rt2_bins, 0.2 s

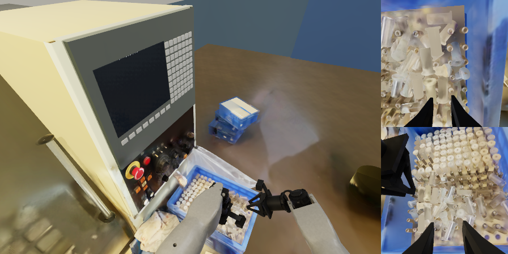R 562 -185 241, 27 72 -64, 81 -53 -26, 30. L 524 -59 177, -6 -13 -99, -82 57 -3, 19. Base. Camera 155 61 1049, 76 1 -65, -1 -100 -3

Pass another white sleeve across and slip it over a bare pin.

0 128 128 128 128 128 128 165 113 109 127 118 137 131 199 128 128 128
